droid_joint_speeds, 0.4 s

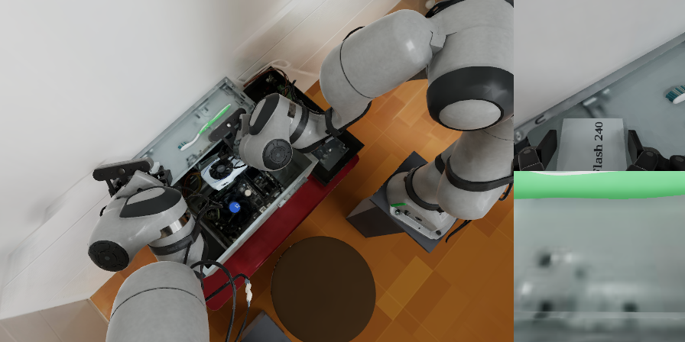R joints 11 22 18 -130 -94 160 115, 517 -56 51, 55 0 -84, -1 -100 0, 0. L joints -15 5 -7 -136 -88 173 98, 571 177 172, 53 -36 -77, -56 -83 0, 79. Camera 211 123 997, 18 -18 -97, -71 -70 0

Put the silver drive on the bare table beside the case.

[0.01, 0.00, -0.01, 0.00, 0.01, 0.01, -0.01, 1.00, 0.00, 0.00, 0.00, 0.00, 0.00, 0.00, 0.00, 0.13]
